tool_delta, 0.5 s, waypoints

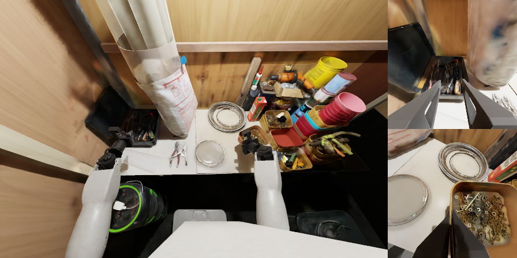R 323 716 381, -15 71 69, 91 -18 38, 4. L -384 604 386, -3 31 95, 100 0 3, 44. Base. Head 0 56. Camera 872, 0 83 56, 100 0 0

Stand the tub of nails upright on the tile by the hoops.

R469458533499499502496 L500500500500500500501 B500500500 E500500
